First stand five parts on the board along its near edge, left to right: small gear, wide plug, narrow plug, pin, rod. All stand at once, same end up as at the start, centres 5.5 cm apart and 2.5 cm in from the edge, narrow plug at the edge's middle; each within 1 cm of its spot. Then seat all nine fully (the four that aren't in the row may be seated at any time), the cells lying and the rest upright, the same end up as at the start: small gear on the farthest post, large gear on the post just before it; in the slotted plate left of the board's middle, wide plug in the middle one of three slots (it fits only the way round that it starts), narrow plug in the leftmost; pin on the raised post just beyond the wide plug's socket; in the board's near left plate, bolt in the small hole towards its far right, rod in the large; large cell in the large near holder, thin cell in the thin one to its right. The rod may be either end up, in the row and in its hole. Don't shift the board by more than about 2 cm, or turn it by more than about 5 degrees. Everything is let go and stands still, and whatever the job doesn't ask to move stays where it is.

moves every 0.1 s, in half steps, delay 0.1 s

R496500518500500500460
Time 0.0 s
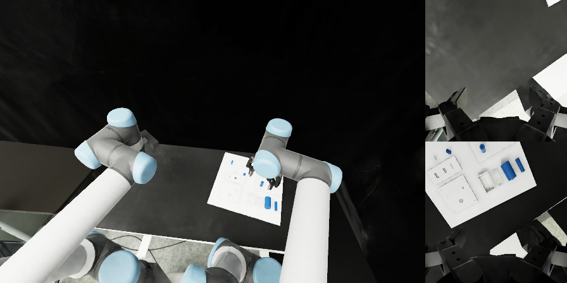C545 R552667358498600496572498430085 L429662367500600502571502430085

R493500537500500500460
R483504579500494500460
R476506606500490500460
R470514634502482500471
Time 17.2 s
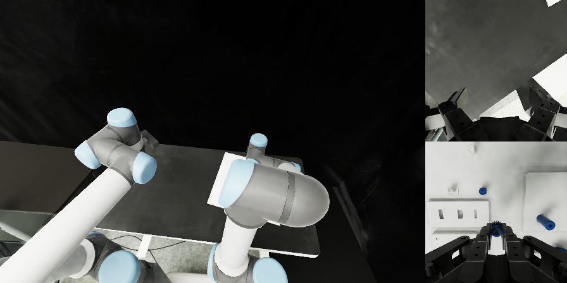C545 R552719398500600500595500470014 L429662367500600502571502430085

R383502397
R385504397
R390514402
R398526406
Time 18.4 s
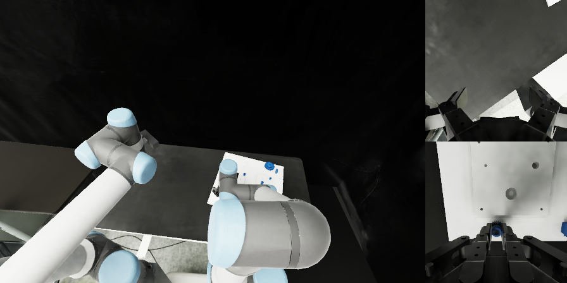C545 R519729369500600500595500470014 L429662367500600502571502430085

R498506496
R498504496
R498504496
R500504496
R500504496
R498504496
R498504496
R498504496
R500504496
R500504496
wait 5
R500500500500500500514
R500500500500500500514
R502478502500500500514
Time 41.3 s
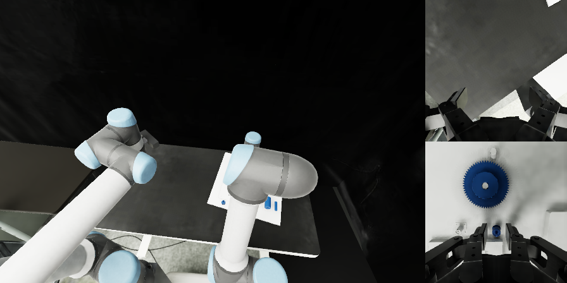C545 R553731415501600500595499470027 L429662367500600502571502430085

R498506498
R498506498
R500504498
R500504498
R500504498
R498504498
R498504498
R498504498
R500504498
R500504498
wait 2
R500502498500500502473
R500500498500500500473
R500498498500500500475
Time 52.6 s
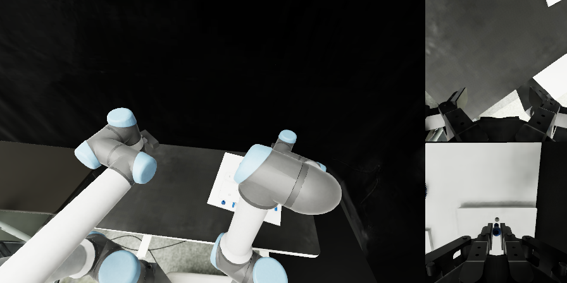C545 R588717405501600500595499470011 L429662367500600502571502430085

R385476458
R352490445
R348496444
R347512442
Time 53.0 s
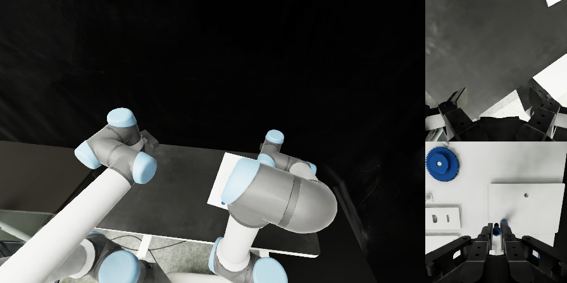C545 R568713398501600500595499470011 L429662367500600502571502430085

R346520444
R376546453
R403562463
R452562480
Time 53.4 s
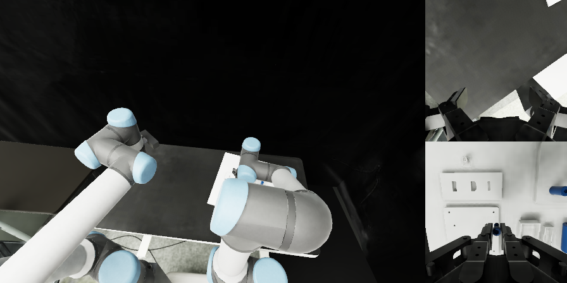C545 R543717389501600500595499470011 L429662367500600502571502430085

R479550490
R498528498
R498516496
R500506496
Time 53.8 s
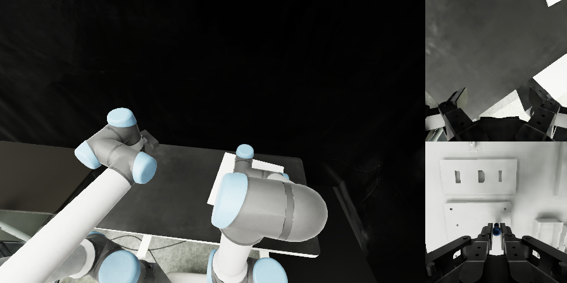C545 R538725388501600500595499470011 L429662367500600502571502430085

R500506496
R500504496
R498504496
R498506496
R500506498
R500504498
R500504496
R498504496
R500504498
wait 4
R498504498
R498504496
R498506498
R500506498
R500508498
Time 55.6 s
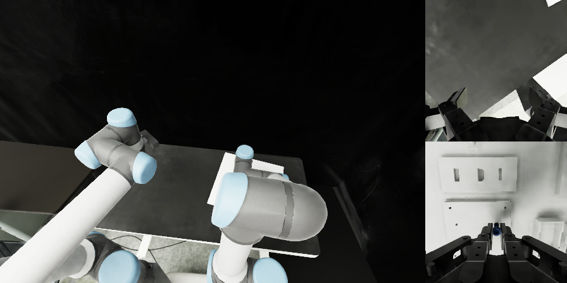C545 R538725387501600500595499470011 L429662367500600502571502430085

R500508498
R498506498
R498504498
hold
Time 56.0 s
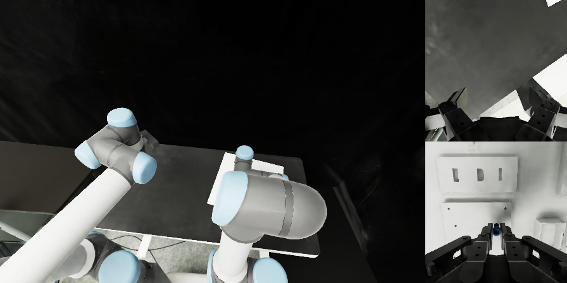C545 R538726387501600500595499470011 L429662367500600502571502430085

hold
R500508498
R500514498
R500512498
R500506498
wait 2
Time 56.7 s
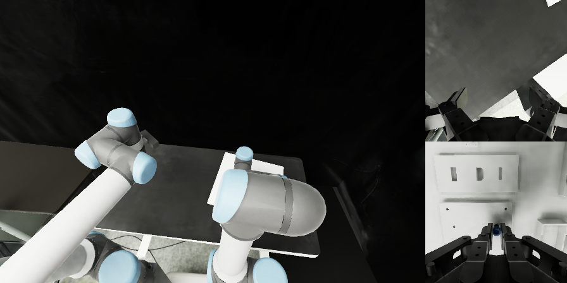C545 R538728387501600500595499470011 L429662367500600502571502430085

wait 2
R500500500500500500514
R500500500500500500511
R500478500500500500511
R502456500
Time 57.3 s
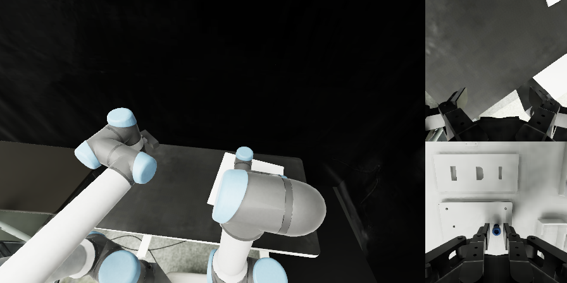C545 R538728387501600500595499470021 L429662367500600502571502430085

R537428511500500500507
R574416521500500500508
R622432531502500500507
R642456533
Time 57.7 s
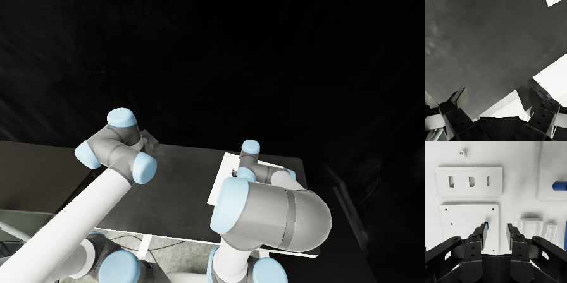C545 R546717389500600499595499470030 L429662367500600502571502430085

R642488533
R628504532
R582522521
R549530514
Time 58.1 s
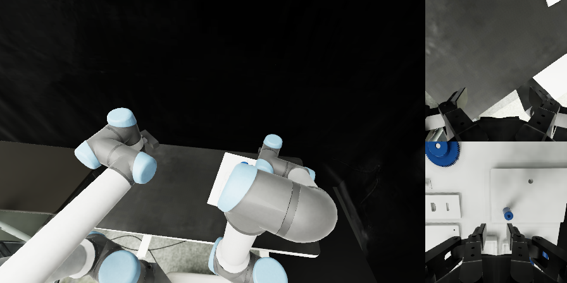C545 R570715394500600500595500470030 L429662367500600502571502430085

R514522505
R506510503
hold
hold
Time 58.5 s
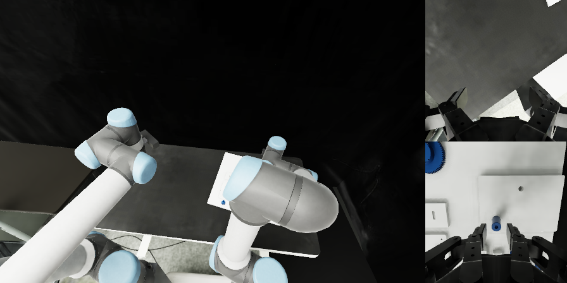C545 R574718395500600500595500470030 L429662367500600502571502430085

hold
R500516502
R500536502
R500542500
R500536500
R500518500
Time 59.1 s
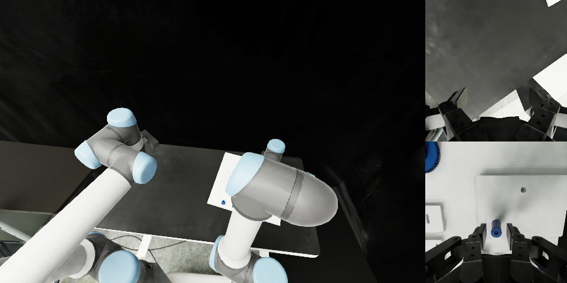C545 R574723395501600500595500470030 L429662367500600502571502430085

R500510500
hold
hold
R498500498500500500471
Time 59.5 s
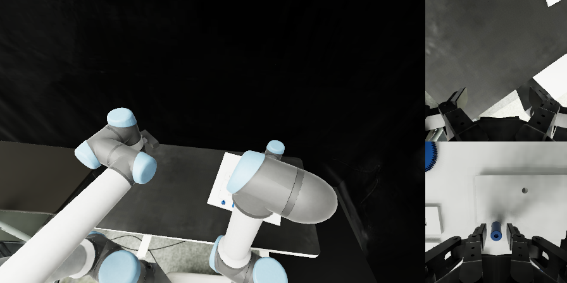C545 R574725395501600500595500470030 L429662367500600502571502430085

R498498498500500500471
R498498500500500500472
R500498500500500500487
R500480502500500500486
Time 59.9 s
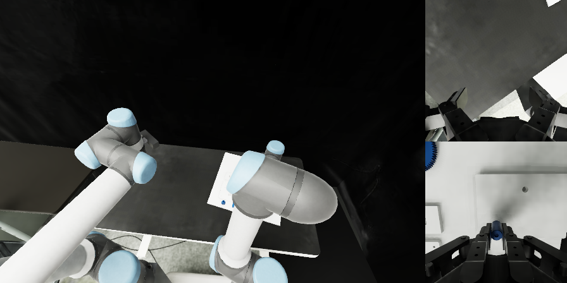C545 R574725395500600500595500470014 L429662367500600502571502430085

R500460502500500500486
R500444502
R500442502
R502460502
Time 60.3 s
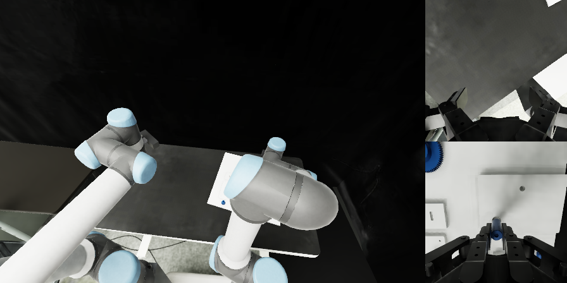C545 R574719395500600499595500470014 L429662367500600502571502430085

R502478504
R502494502
R500494502
R500494502
R500494502
R500496502
R500496502
R500496502
R500496502
R500496502
R500496502
R500496502
hold
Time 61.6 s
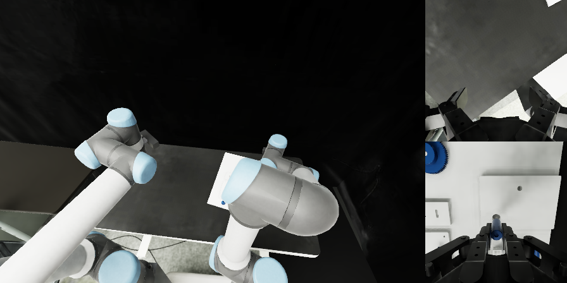C545 R574715395500600500595500470014 L429662367500600502571502430085

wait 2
R499480490
R500462480
R496456429
R492464387
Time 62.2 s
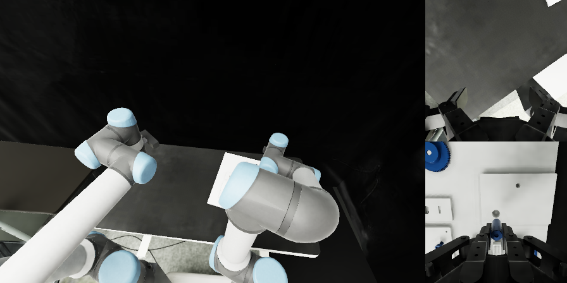C545 R574711392500600500595500470014 L429662367500600502571502430085

R490486348
R490504344
R491542353
R490564367
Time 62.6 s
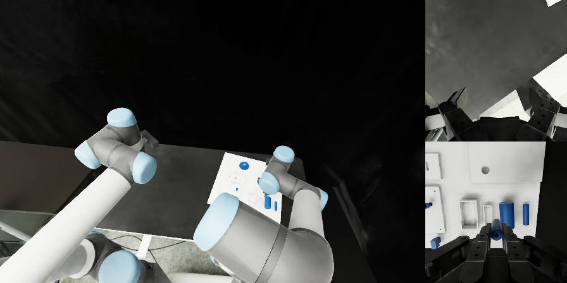C545 R572709367501600500595499470014 L429662367500600502571502430085

R494580415
R496578453
R499558488
R499538492
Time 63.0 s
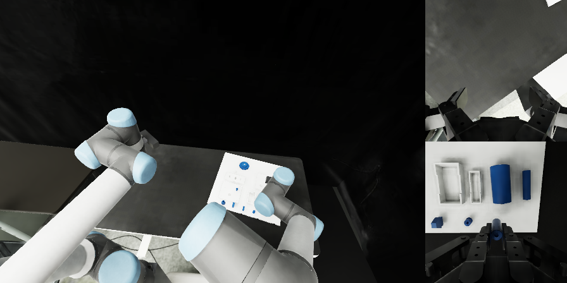C545 R571720353501600500595499470014 L429662367500600502571502430085

R500516498
R498510498
R498506498
R498504498
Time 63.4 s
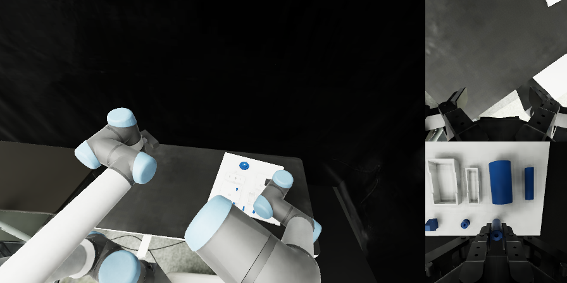C545 R571724353501600500595499470014 L429662367500600502571502430085

R500504496
R498504496
R500504498
R498504498
R498504498
R498504498
R498504498
R498504498
R498504498
R498504498498500502514
R500502498498500500513
R500482498500500500513
R500464498500500500505
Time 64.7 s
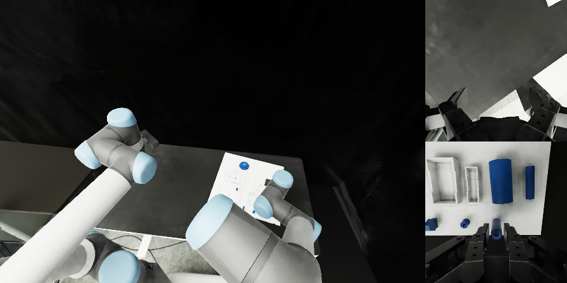C545 R571724352500600500595499470025 L429662367500600502571502430085

R510458523500498500500
R520466546500494500500
R533488575500488500519
R540504588500486500519
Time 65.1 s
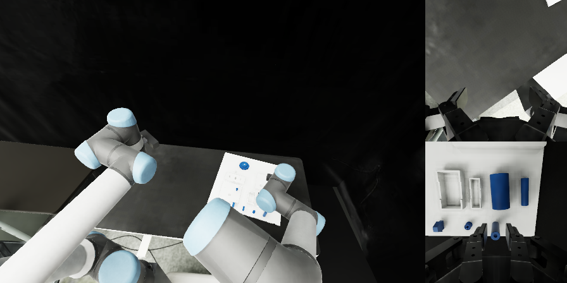C545 R572718356500600500596499471027 L429662367500600502571502430085

R530524569500490500518
R517532540
R503524508
R502512504
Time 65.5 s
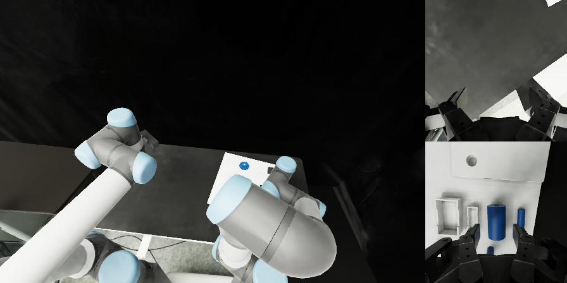C545 R578722368500600500597500477046 L429662367500600502571502430085

R500500498
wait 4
R500514500
R500524498
R500534498
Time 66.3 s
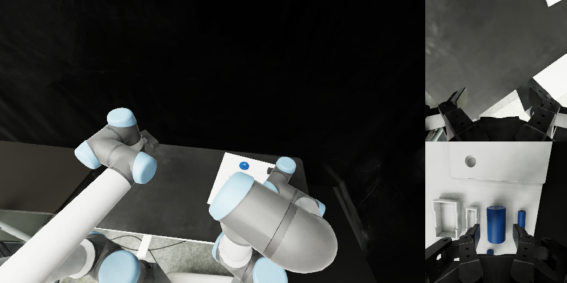C545 R578723368500600500597500477046 L429662367500600502571502430085

R500534498
R500530500
R498522498
R498512498
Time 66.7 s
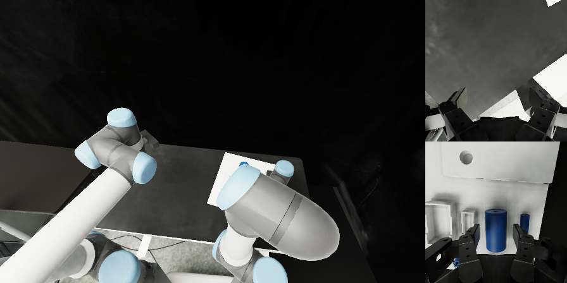C545 R578728368501600500597500477046 L429662367500600502571502430085

R498506498
hold
hold
R500502500500498500460
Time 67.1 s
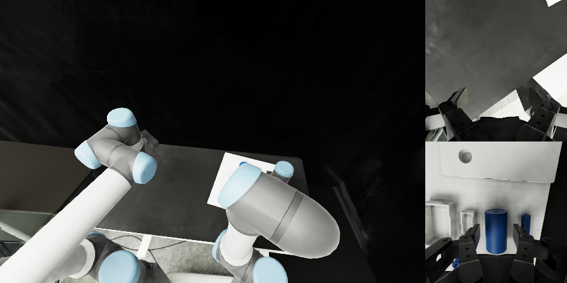C545 R578729368500600500597500477046 L429662367500600502571502430085

R500500500500498500460
R500500500500498500460
R498500500498500500470
R500482500500500500470
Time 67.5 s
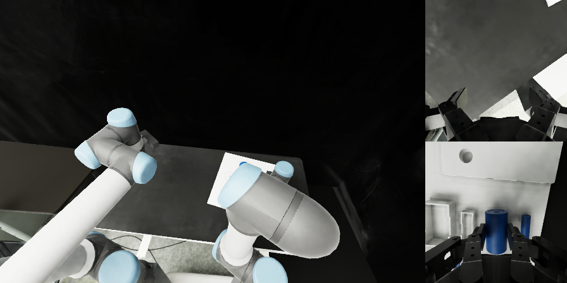C545 R578729368501600500598500478030 L429662367500600502571502430085

R500462500500500500470
R500446500
R500444502
R502462502
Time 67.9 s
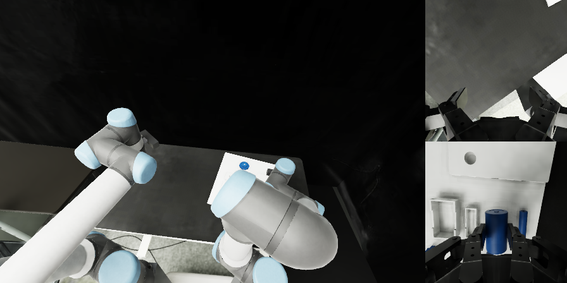C545 R578723368500600500598500478030 L429662367500600502571502430085

R502482502
R502496502
R502496502
R502496502
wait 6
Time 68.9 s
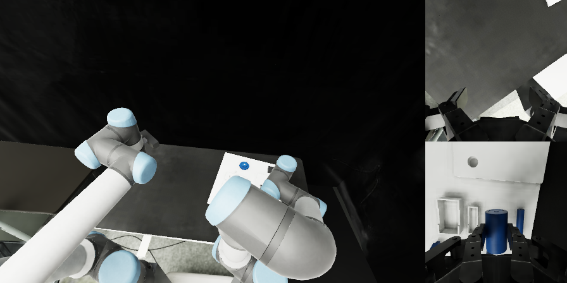C545 R578720368500600500598500478030 L429662367500600502571502430085

R483498507
R465494511500502500490
R428494524500510500490
R405498534500516500490
R405510534500514500490
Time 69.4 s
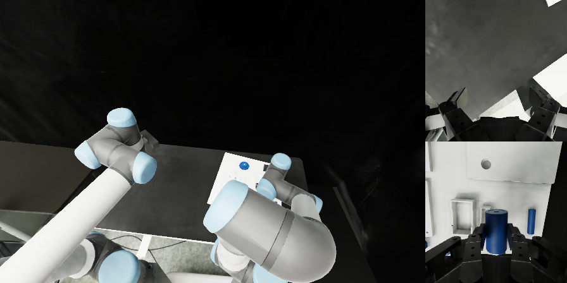C545 R572719370501600500597499477030 L429662367500600502571502430085

R421520527500508500490
R459528514
R481532506
R500522498
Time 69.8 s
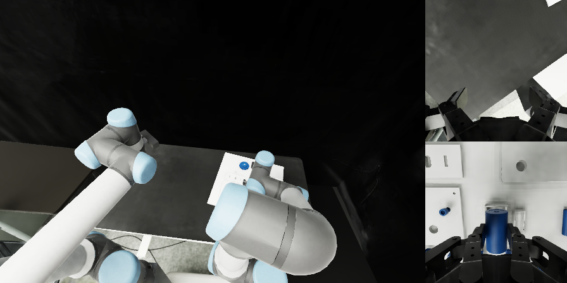C545 R557722375501600500595499470030 L429662367500600502571502430085

R498512498
R498504498
R498506498
R498504496
R498504496
R498504496
R498506498
R498506498
R500504498
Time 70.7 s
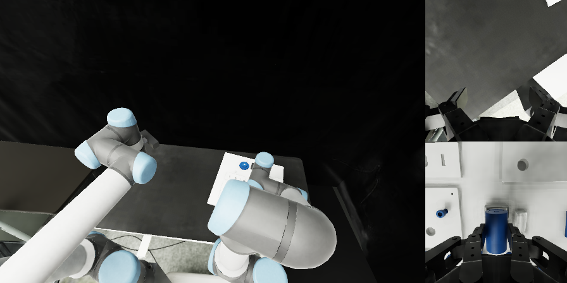C545 R557723375501600500595499470030 L429662367500600502571502430085

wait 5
R498504498
R498506498
R498510498
R500506500
R500504500
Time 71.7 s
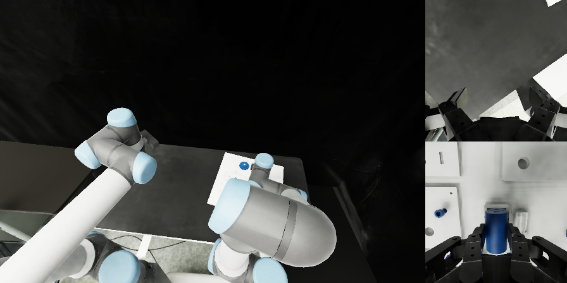C545 R557725375501600500595499470030 L429662367500600502571502430085

hold
hold
R500508500
R500514500
R500518500
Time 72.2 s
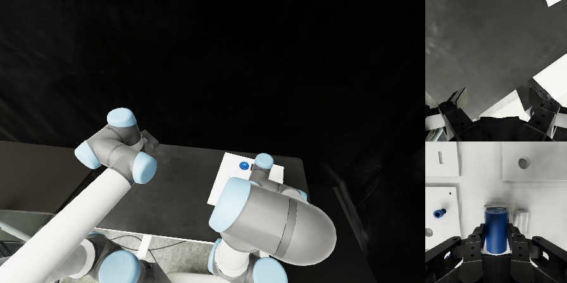C545 R557725375501600500595499470030 L429662367500600502571502430085

R500518500
R500512500
R500506498
R500502500
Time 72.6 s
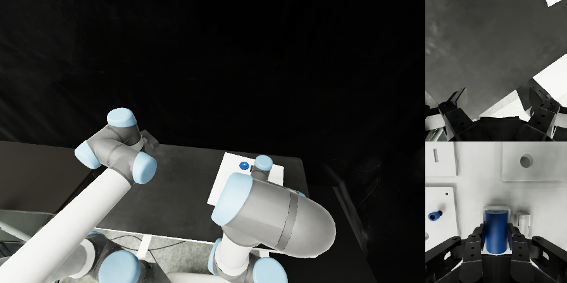C545 R557728375501600500595499470030 L429662367500600502571502430085

R500502500
hold
hold
hold
R500498500500500500514
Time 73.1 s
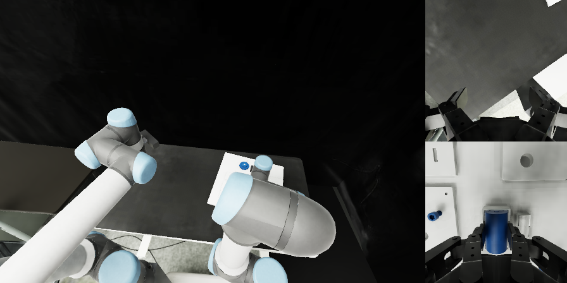C545 R557728375501600500595499470030 L429662367500600502571502430085

R500498500500500500513
R500480500500500500513
R500462500500500500506
R531452491500498500485
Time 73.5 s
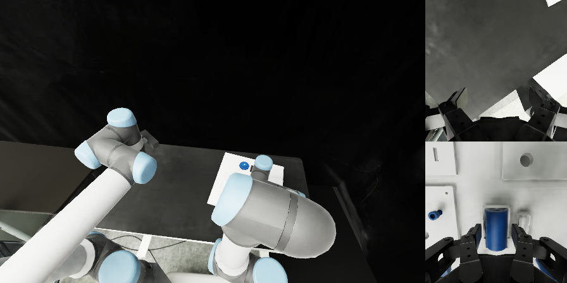C545 R557727375500600500595499470043 L429662367500600502571502430085

R562458481500498500485
R607474467500492500487
R630486461502488500500
R630506459502488500500
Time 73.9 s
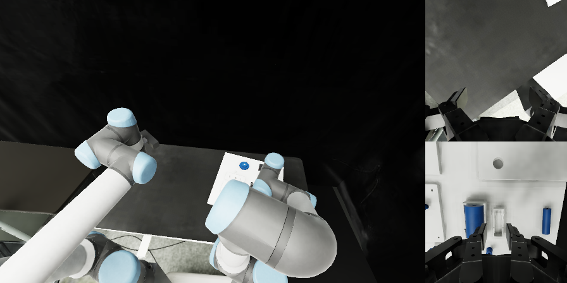C545 R570721371500600499596500473028 L429662367500600502571502430085

R616518464502492500500
R570532478
R539536487
R508524497
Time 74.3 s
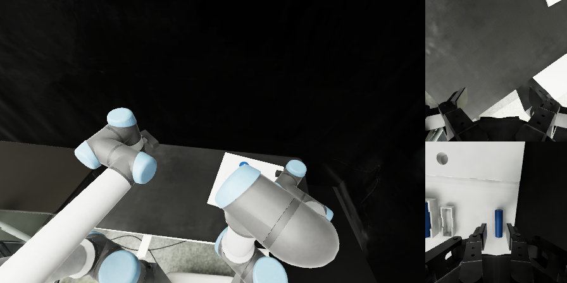C545 R588724365500600500597500478028 L429662367500600502571502430085

R504510498
hold
hold
R500512500
R500524498
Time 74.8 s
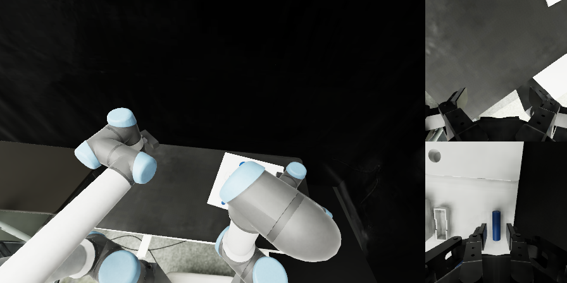C545 R589727365500600500597500478028 L429662367500600502571502430085

R500530498
R500524498
R500514500
R498506500
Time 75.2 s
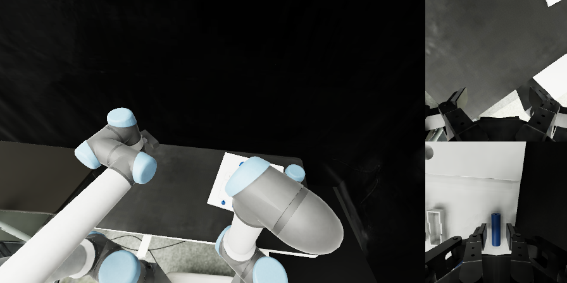C545 R589731365500600500597500478028 L429662367500600502571502430085

hold
hold
hold
R498500500498500500472
R500498500498500500472
